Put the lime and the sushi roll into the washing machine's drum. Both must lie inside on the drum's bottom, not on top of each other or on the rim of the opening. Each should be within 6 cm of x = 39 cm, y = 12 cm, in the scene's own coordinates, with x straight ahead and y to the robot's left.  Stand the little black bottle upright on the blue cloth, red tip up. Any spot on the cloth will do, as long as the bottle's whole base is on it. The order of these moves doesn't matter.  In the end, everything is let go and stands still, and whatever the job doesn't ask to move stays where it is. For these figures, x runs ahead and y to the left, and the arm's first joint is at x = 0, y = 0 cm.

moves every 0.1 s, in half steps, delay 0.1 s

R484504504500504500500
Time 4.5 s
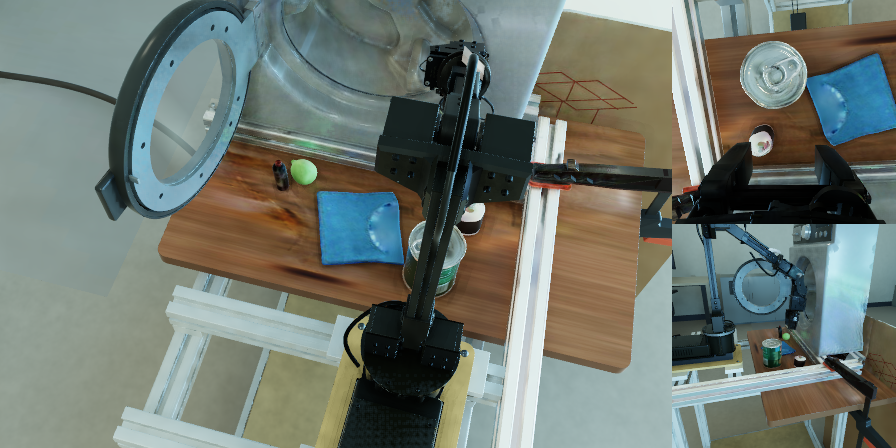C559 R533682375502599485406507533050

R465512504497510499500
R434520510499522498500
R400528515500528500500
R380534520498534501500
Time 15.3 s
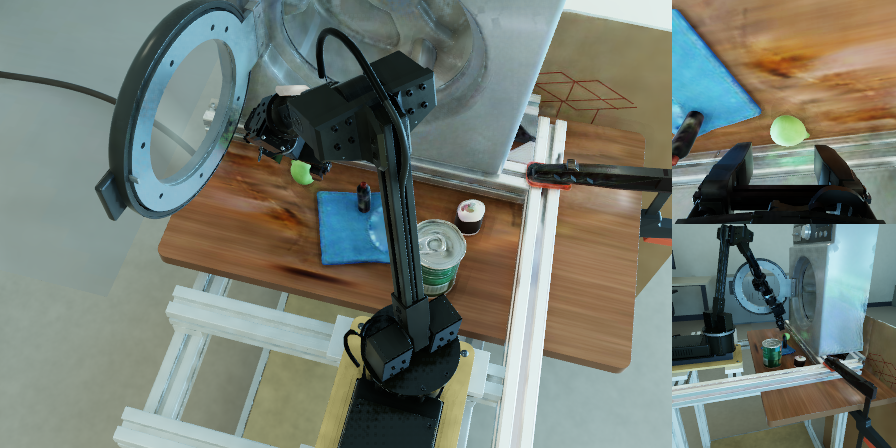C559 R489700392517592534409501542049

R496498500
hold
hold
hold
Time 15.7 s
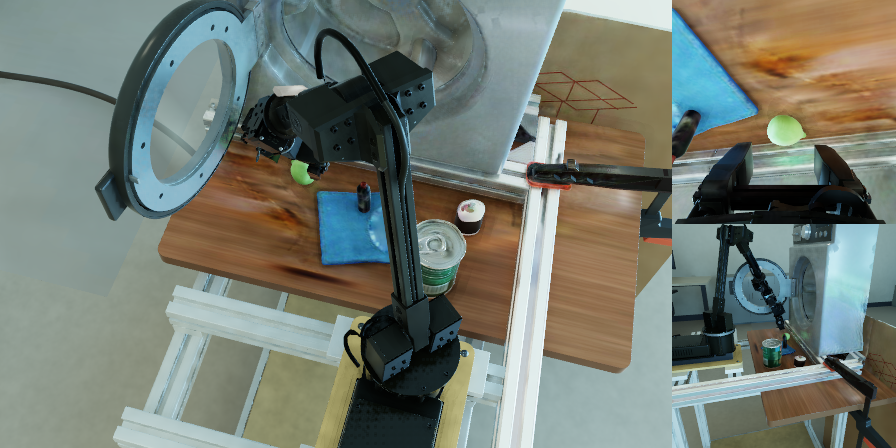C559 R488699392517592535409501542049

hold
R507516508
R512532516
R516550521498502501500
R518558520
R521550516
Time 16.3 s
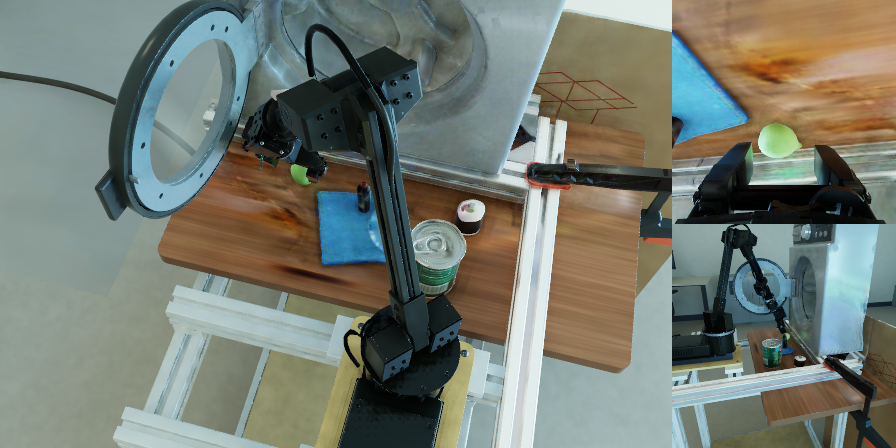C559 R489707395516592536408500540049

R518538511
R511520507500504500474
R507508505500504500474
R505500502498502501484
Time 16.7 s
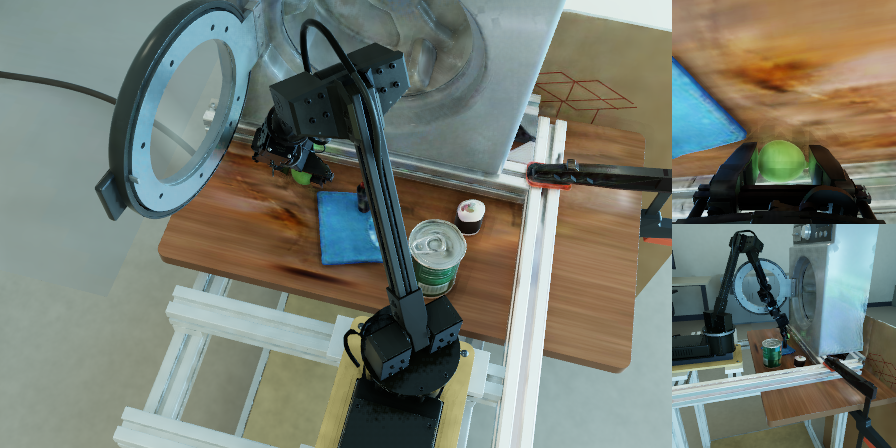C559 R490712397517592536409501541040

R505500502498502501485
R507502501500502500485
R504486495
R500474488
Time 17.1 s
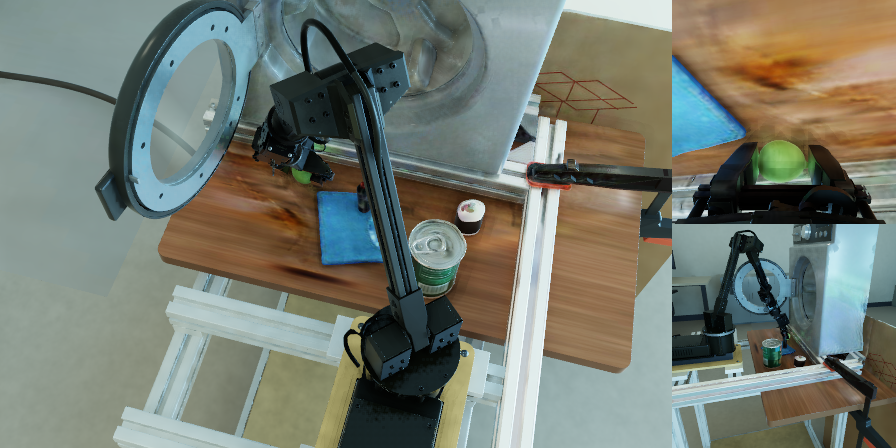C559 R490712397517592535409501541040

R494452478497502499490
R488428475
R490438474
R487454477
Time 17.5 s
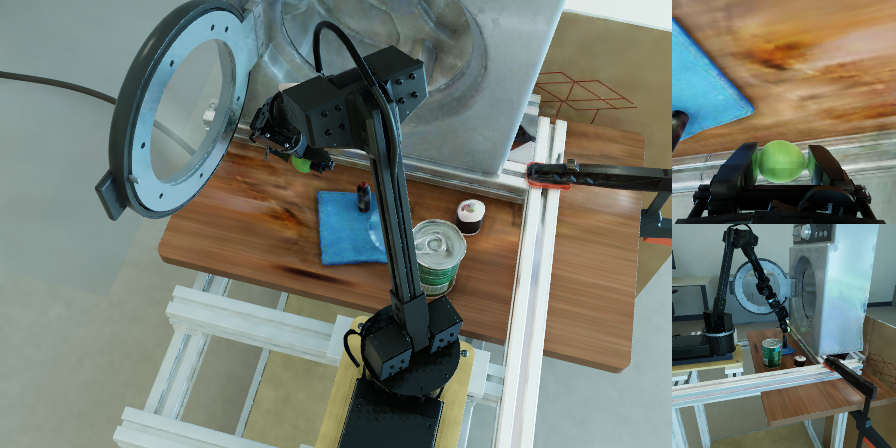C559 R490700395517592536410499544040

R493478483
R496492489
R500498491
R498500492
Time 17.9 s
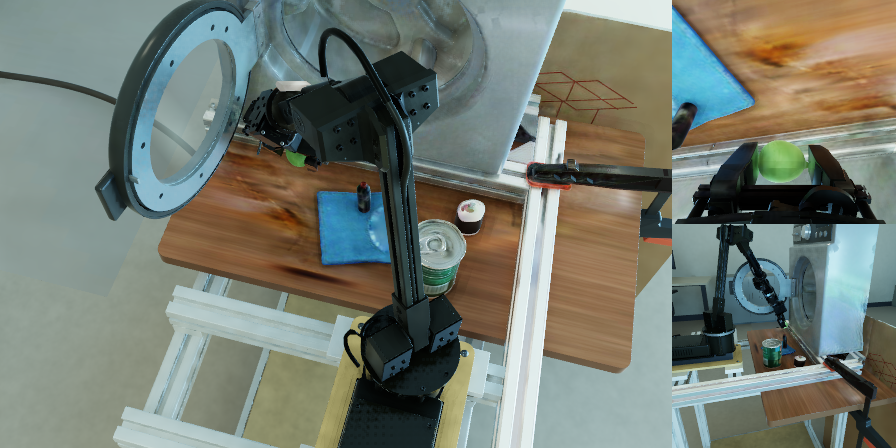C559 R489698394516592536410499543039

R498500492
R498500492
R499498494
hold
hold
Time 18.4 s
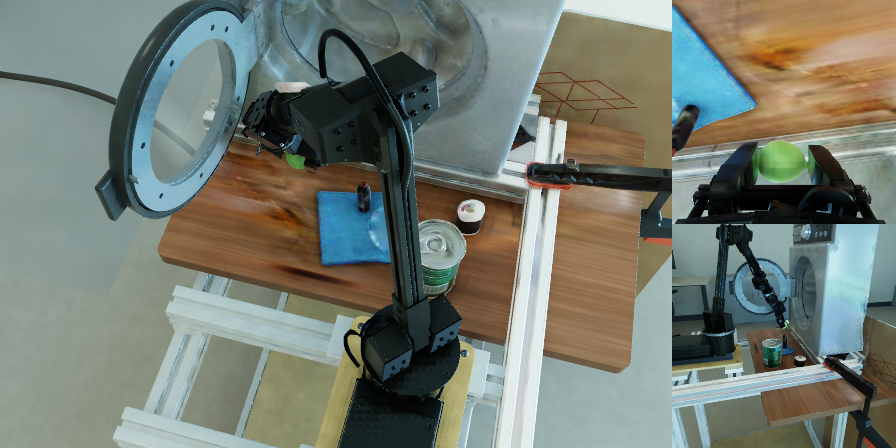C559 R489698393517592536410499543039

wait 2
R511488503503500498490
R519476510508502498490
R541450520516504496490
R561432527523506492490
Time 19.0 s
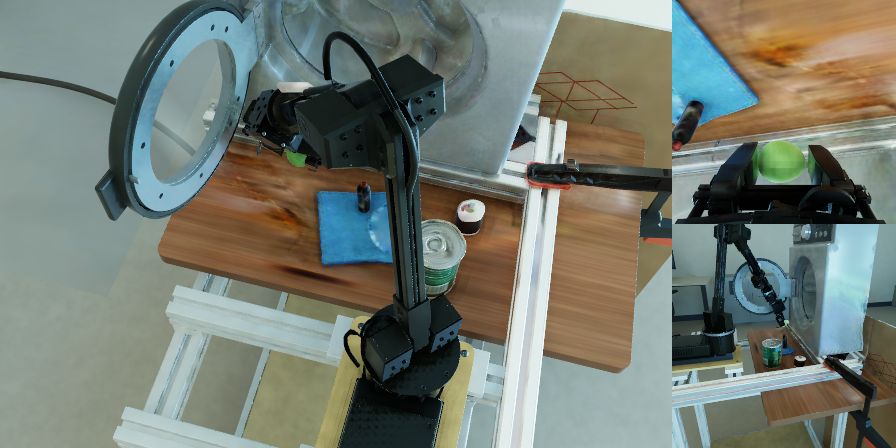C559 R490694393517590539409499542039

R581426546529512486490
R590428562530516483490
R579450579518516487490
R567472591508516491490
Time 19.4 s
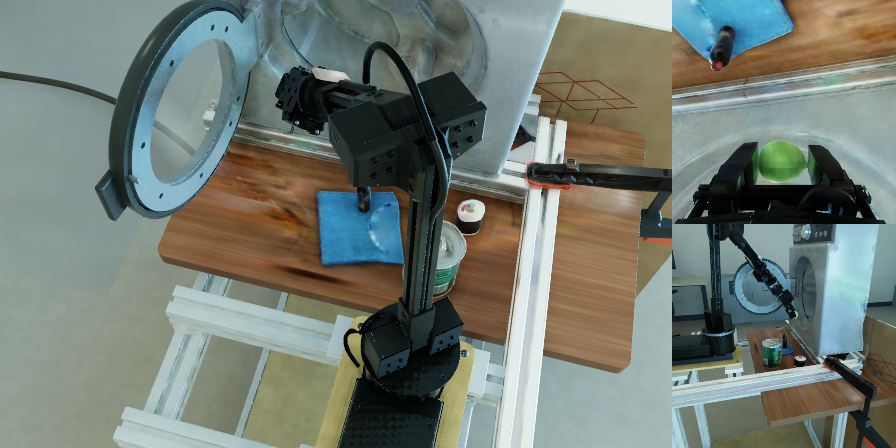C559 R505681403529581551412501548039

R552492599499512498490
R545516596490508503490
R535526574489506509490
R530530550489506509490
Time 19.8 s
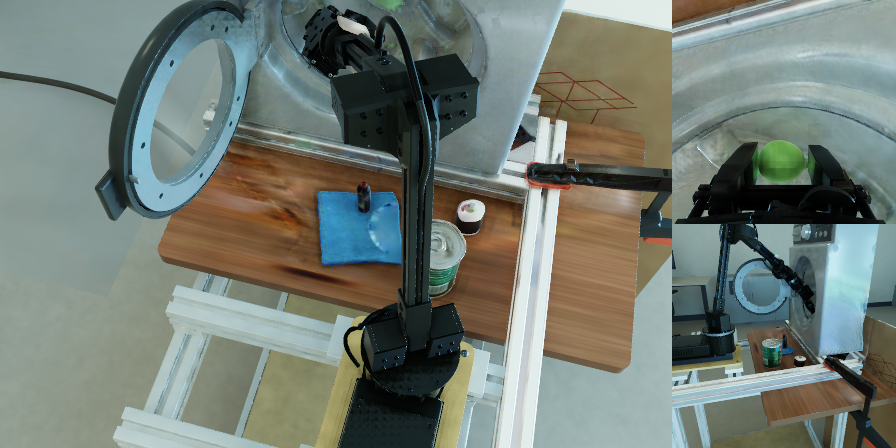C559 R512680420530582548413502550039

R520530532488506507490
R516528523490504506490
R512518514495504503490
R513508507
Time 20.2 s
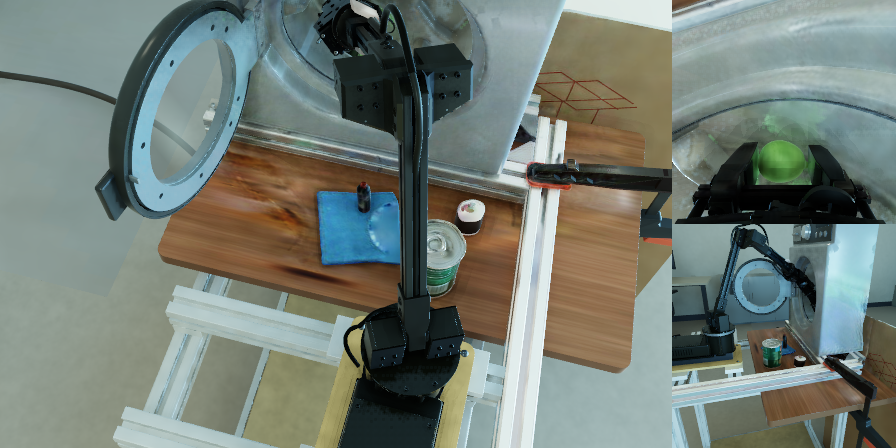C559 R514685424527587542414503550039

R510502506500504500514
R510502506501502502507
R510502506
R506502503
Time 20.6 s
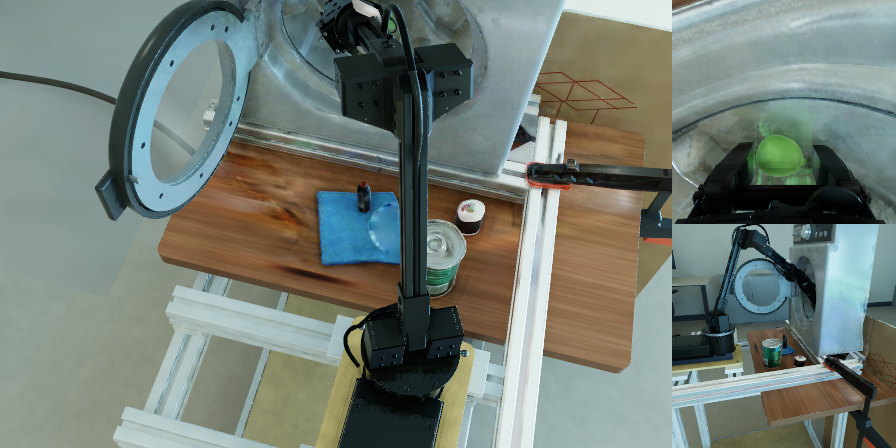C559 R515685424527587541414502551046

hold
hold
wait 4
R500486496506500494500
R500474491515500489500
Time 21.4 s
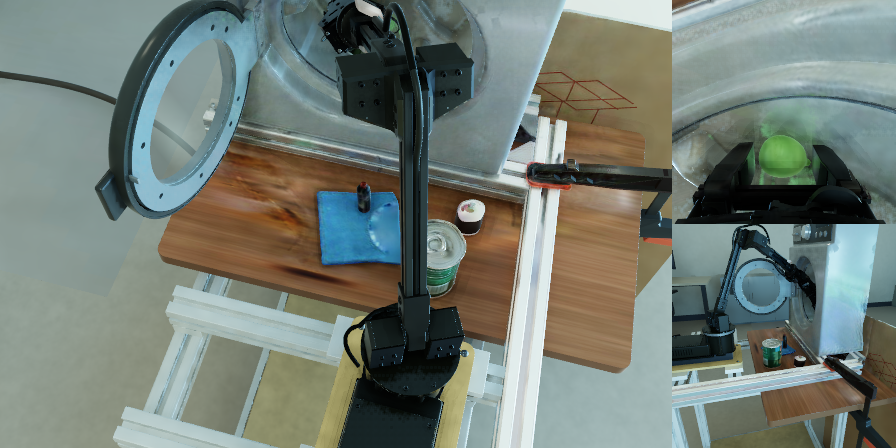C559 R515685425528587542415503552046

R489464469520498486500
R476452449523494487500
R468464419517492490500
R465478398512494493500
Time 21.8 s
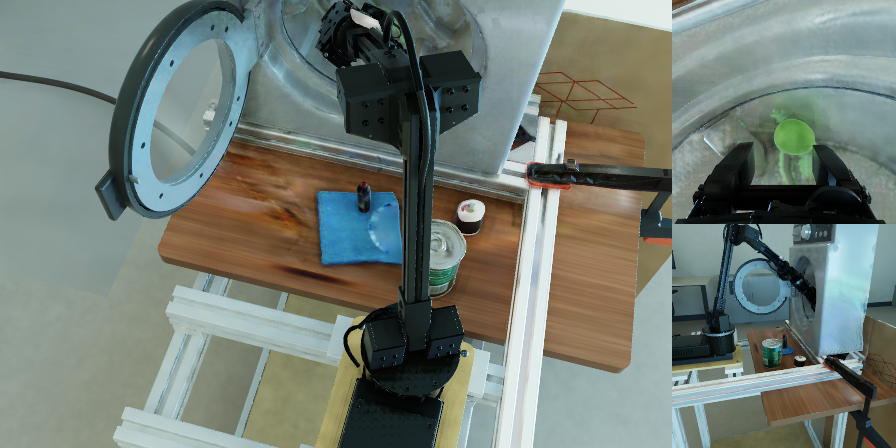C559 R515678416536577552416503555046

R502494391505502497504
R538500396503506501500
R568512404497516506500
R581520411494524510500
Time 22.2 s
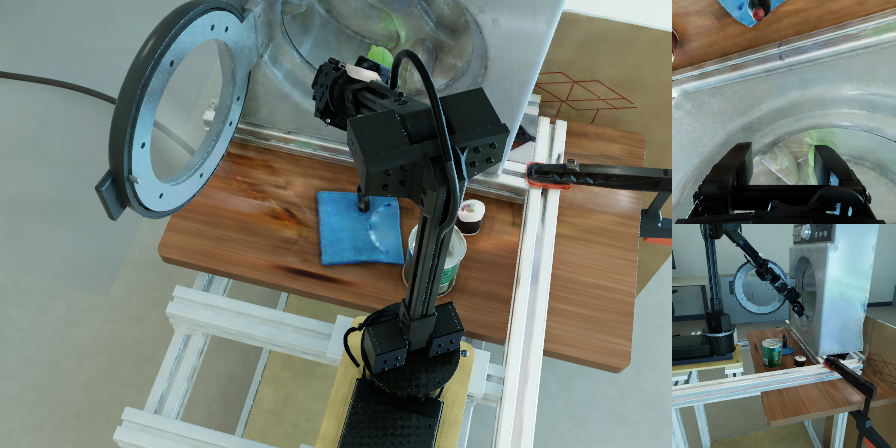C559 R519679396538577551418502557049

R585542420488538516500
R580562427484548521500
R573576438481552522500
R564582447480556525500
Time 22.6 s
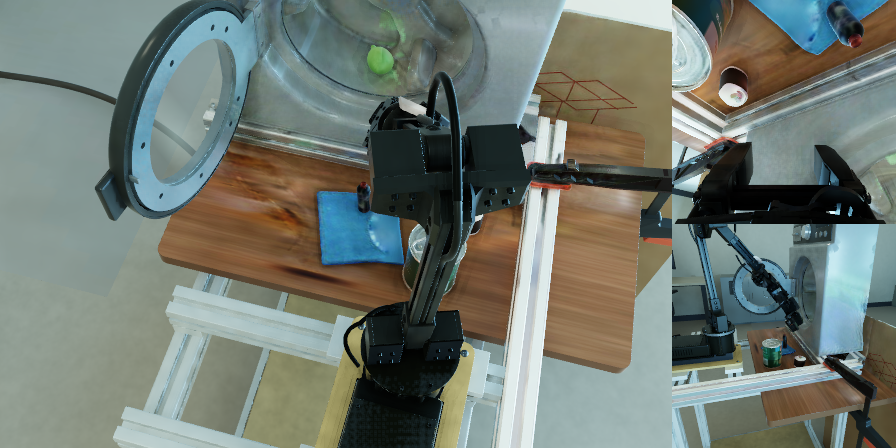C559 R534689383539586533437498578049

R544566459482544522500
R531546469487532514500
R513520486497514506500
R505508493
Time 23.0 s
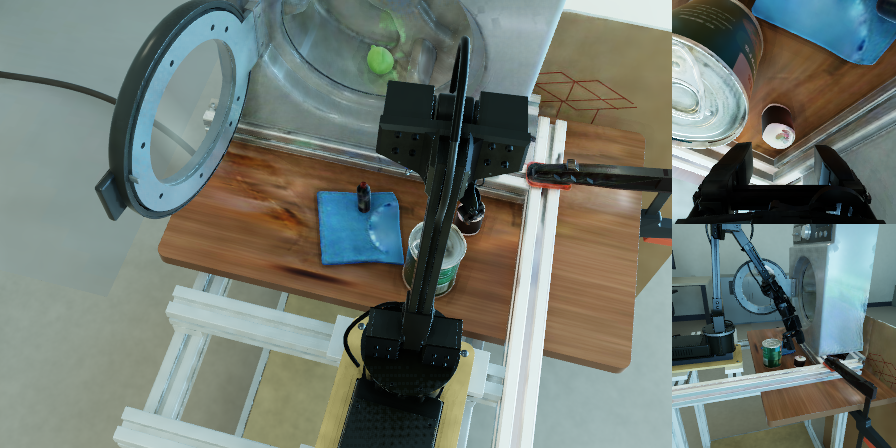C559 R541699377535592517457500590049

hold
hold
hold
hold
R505512502
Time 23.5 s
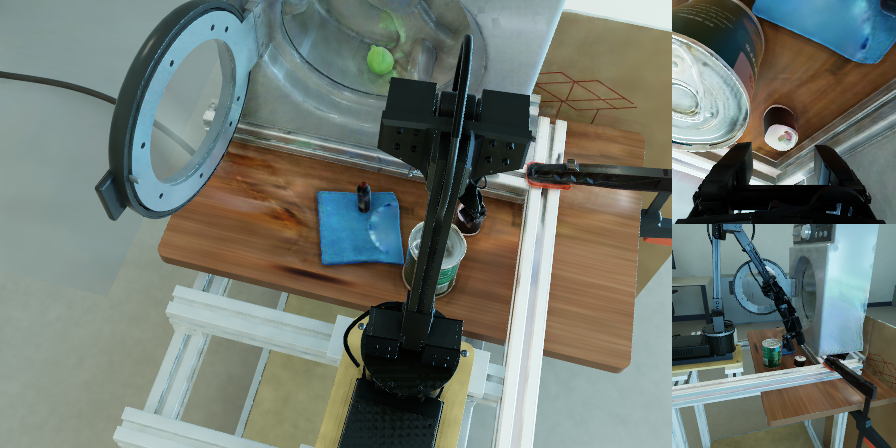C559 R541699377535592517457500590049

R511524507501500497500
R518538508
R518546508
R515544503
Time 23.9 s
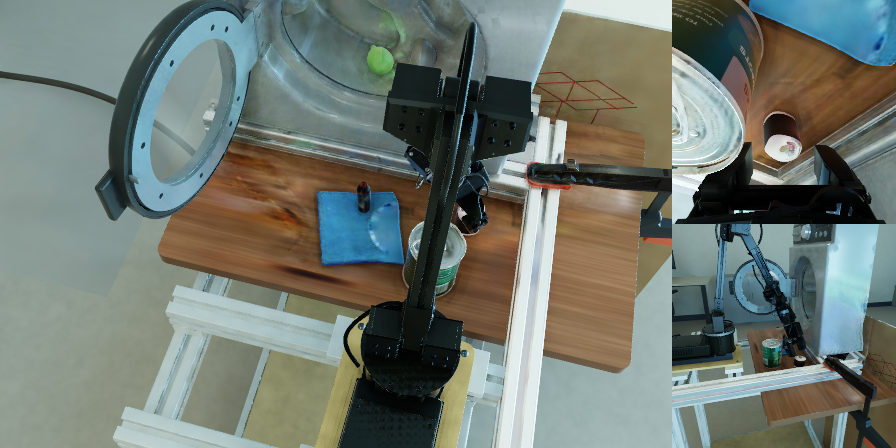C559 R544706377536592516458500591049

R513536507498498501500
R509526504
R507520505
R505510504500498500475
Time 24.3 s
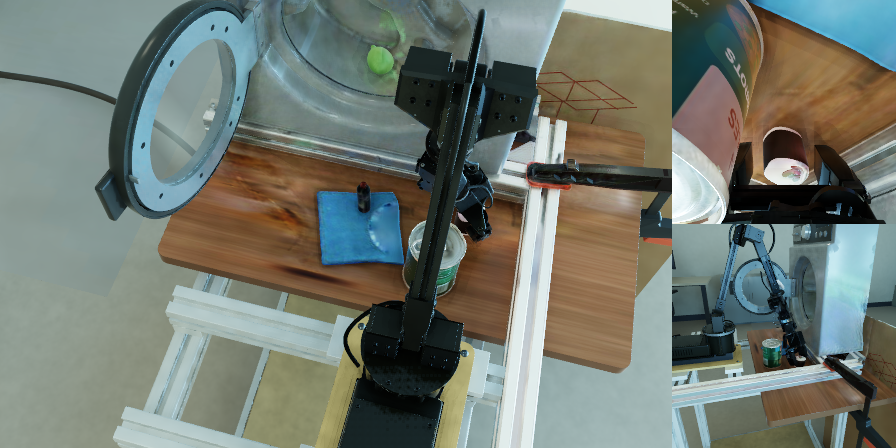C559 R546711378535592516457501590049

R502502503500498500475
R501500502500500500485
R502500503500500500492
R502500503502500499492
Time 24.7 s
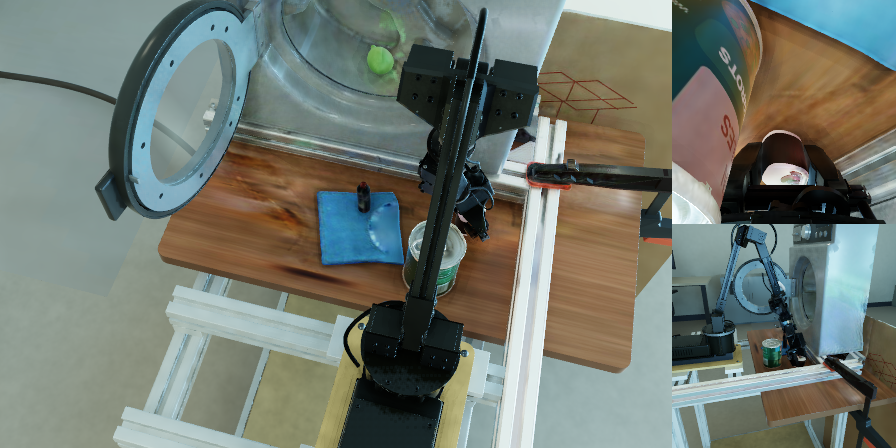C559 R546712378535592516457501590032

R502498503502500499493
R496486498
R492474493499500498490
R485452490
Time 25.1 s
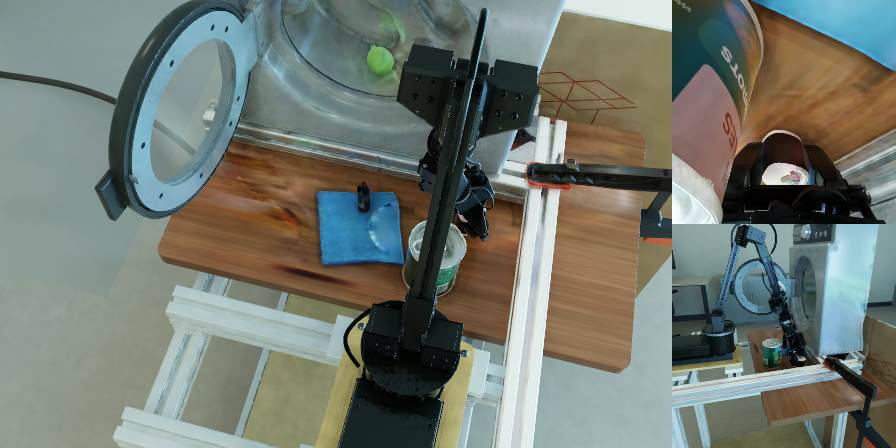C559 R545710378534593516457500590032

R479432491500500496490
R476438490
R474452491503498501490
R482476492
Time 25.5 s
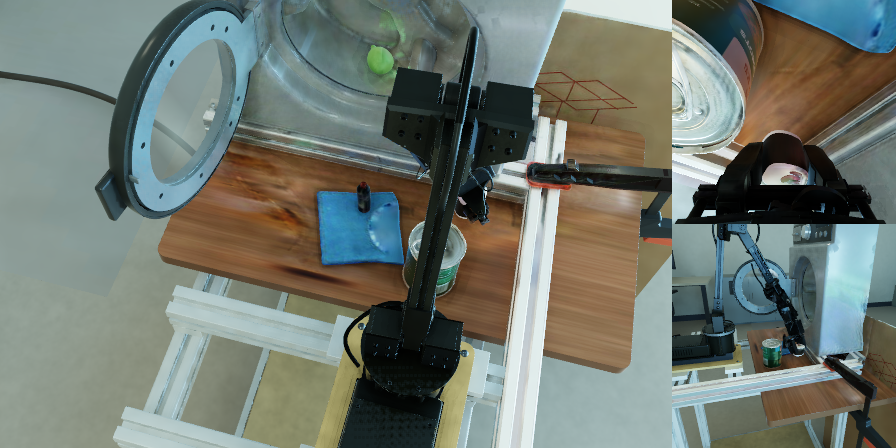C559 R543699377536592516459500591032

R491490496
R495500496
R495500496498498501504
R495500496
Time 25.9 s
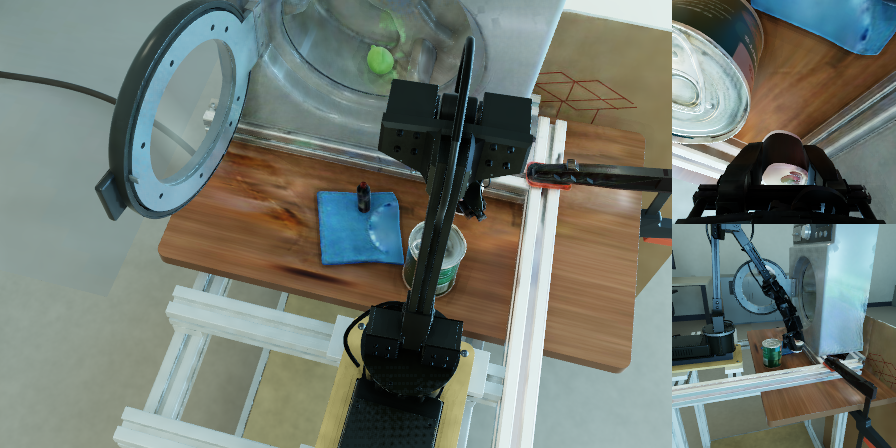C559 R542698377535592517459499591032

R496500498499498498490
R499498498
hold
R500500500500500500504
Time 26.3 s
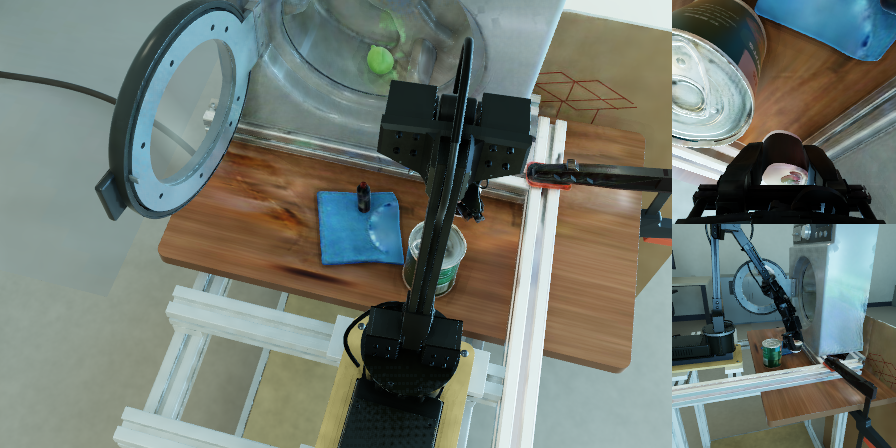C559 R542698377535592516458500591032

hold
R500500500500500500490
R488492511508494502490
R476484523514486504504
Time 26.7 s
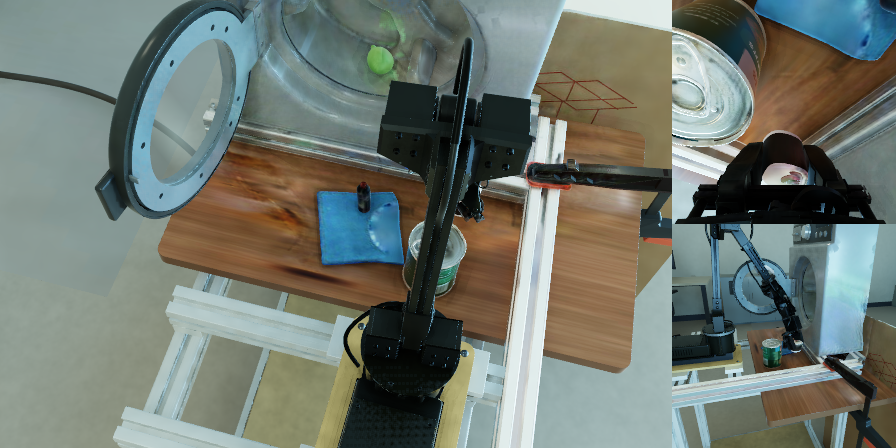C559 R541698377535592517458499591031

R447464544529472507500
R421448559540462510490
R403436564541456511490
R398432563540454510504
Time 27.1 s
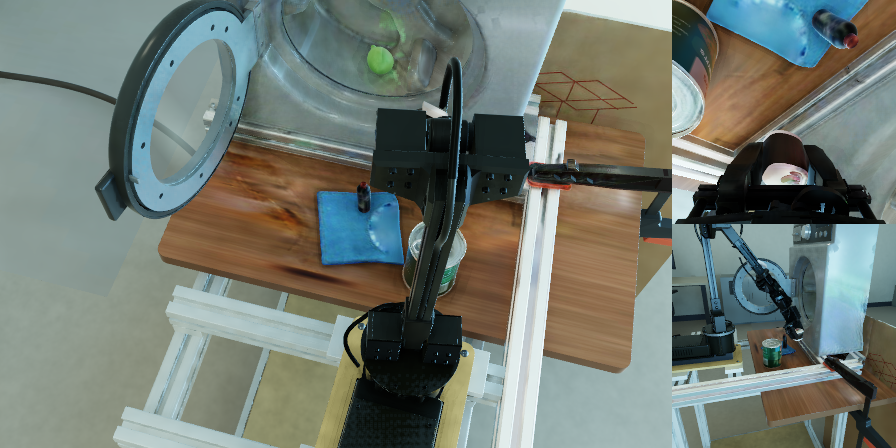C559 R528689386524587543439478576031

R393438567528460505500
R393444570518464499490
R407458587507470496490
R428478591496478498504
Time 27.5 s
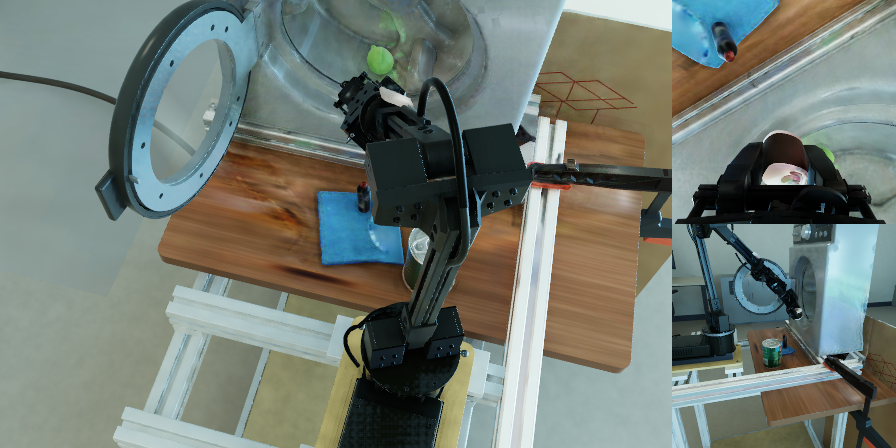C559 R509677400510579560422468554032

R473504598490490503500
R505518603490494506490
R519526579488500507490
R523530556487502510504
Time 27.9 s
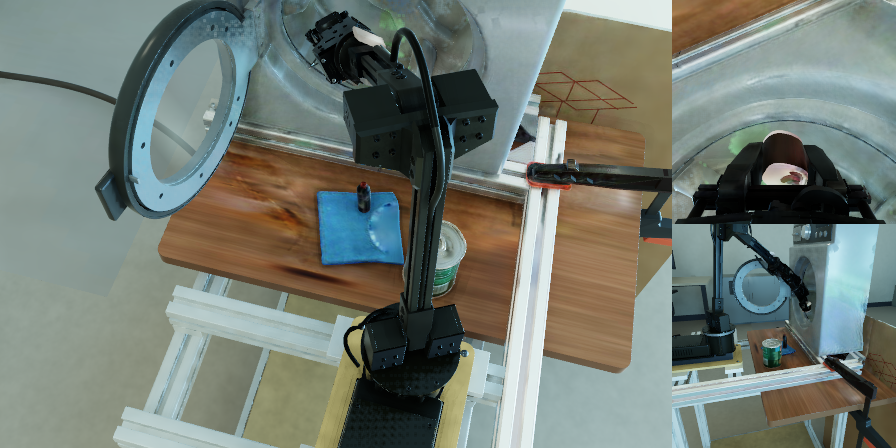C559 R504679418503583555418470549031

R512528534489500509500
R505524525491500508490
R505516513494502506490
R507506508499502503504
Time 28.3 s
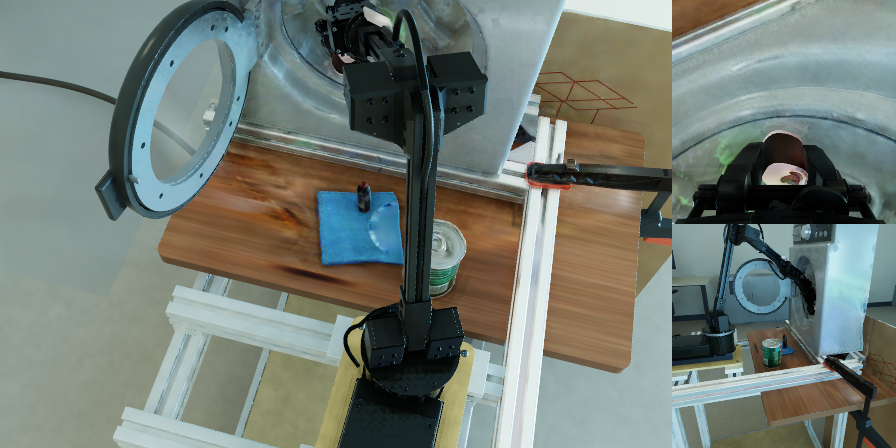C559 R504683422498587549419469550031

R508502507500502500514
R510502506500502500506
R507500505
R507502505
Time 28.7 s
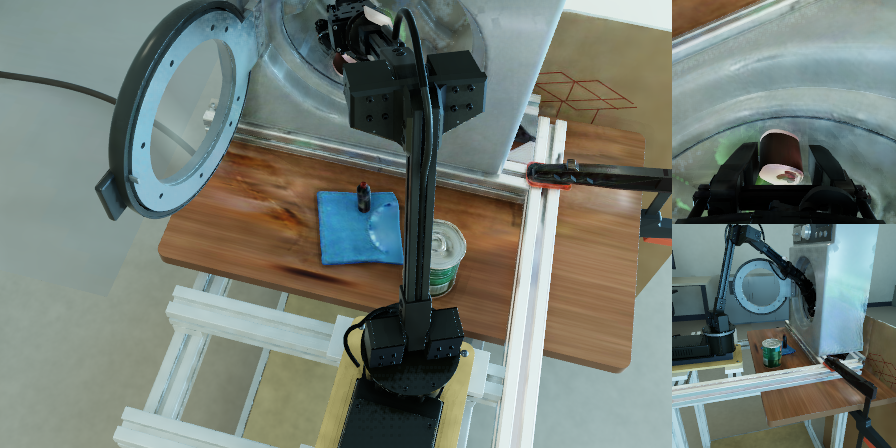C559 R504683422498587550419469550038

R505502504
hold
hold
hold
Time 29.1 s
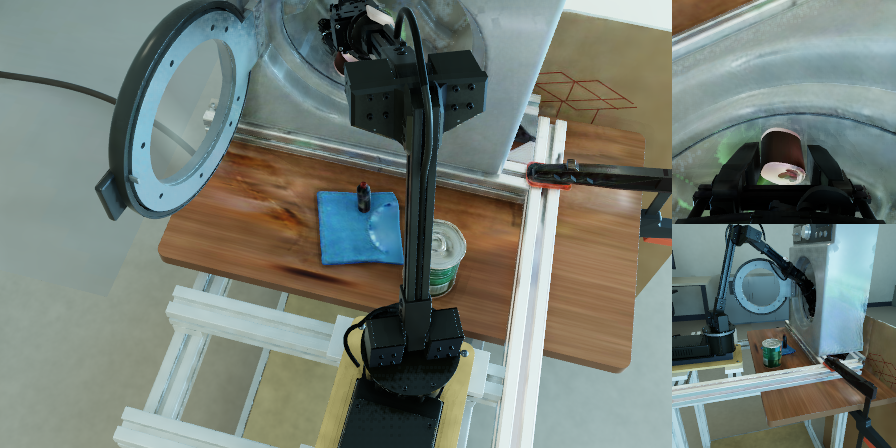C559 R505683423498587550419469550038

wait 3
R504490495505502497500
R506482490509504492500
R503468477516504488512
R496454465523502487512
R480460433516502488508
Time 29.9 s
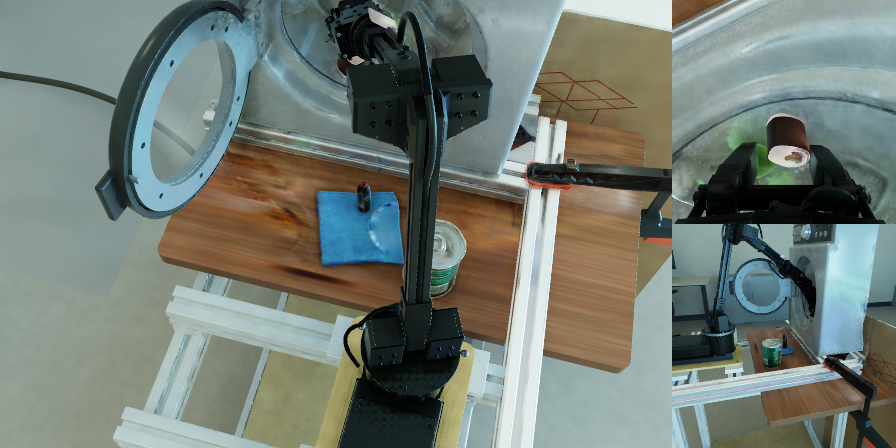C559 R509678420507582557421470554048

R459470406509498492500
R455478392508494493500
R467482392508494493500
R478488416507494496500
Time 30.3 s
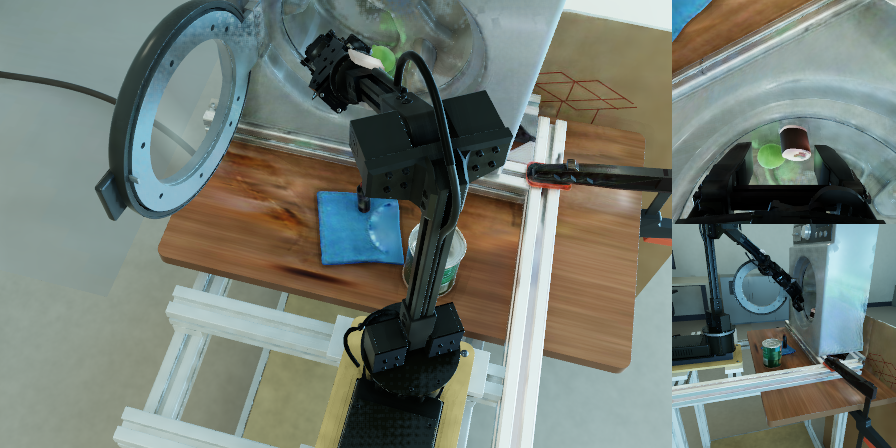C559 R503674402511578561421470553049

R485490442508494498500
R492494470505496497500
R495498487
R495498496
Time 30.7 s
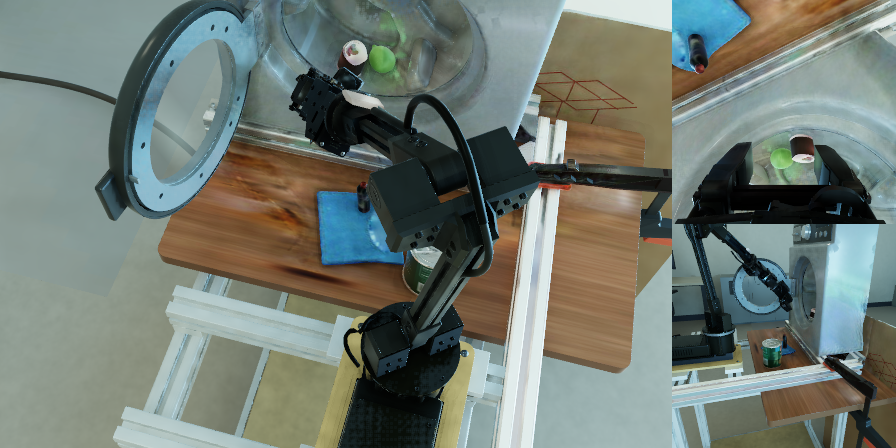C559 R501673395511577563420469551049

R497498495
R497498495
R497500495
R498500497
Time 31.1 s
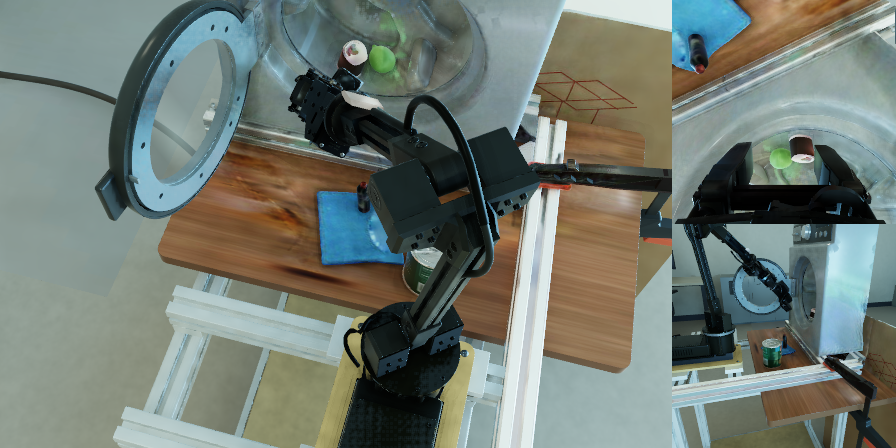C559 R501673394511576564419470550049

hold
hold
hold
hold
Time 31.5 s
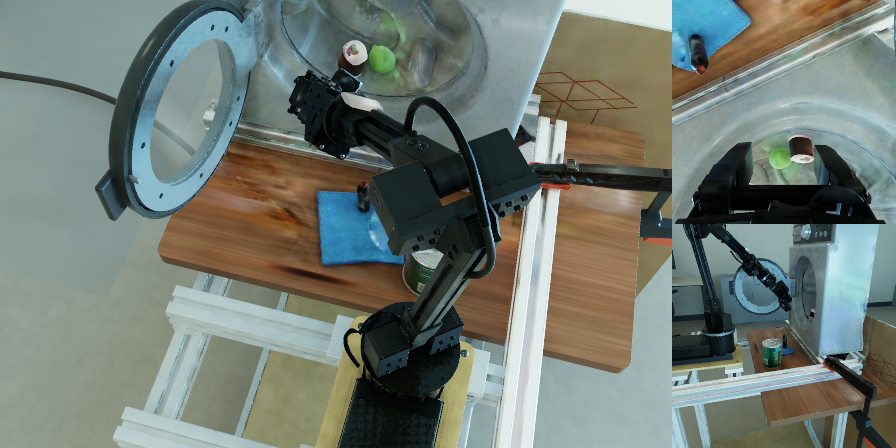C559 R501673394511576564419470550049

hold
hold
hold
hold
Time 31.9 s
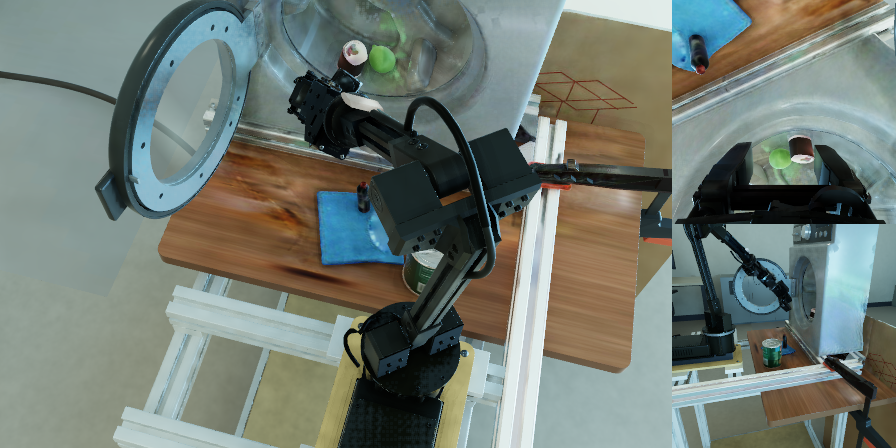C559 R501673394511576564419470550049

hold
hold
hold
hold
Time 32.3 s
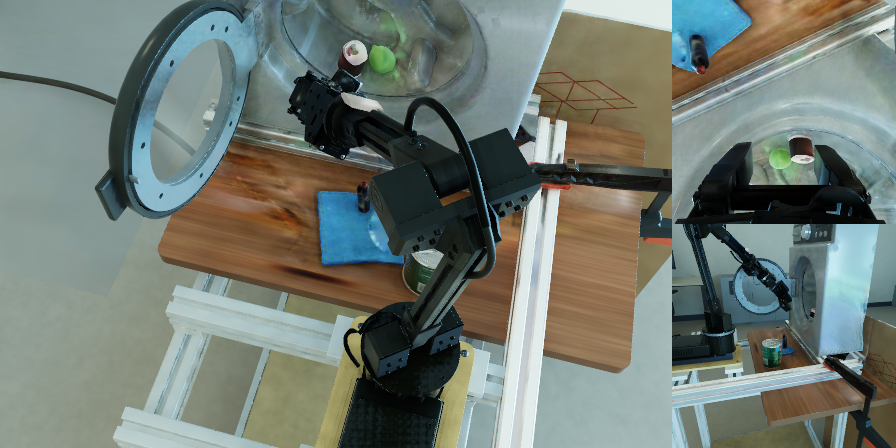C559 R501673394511576564419470550049

done
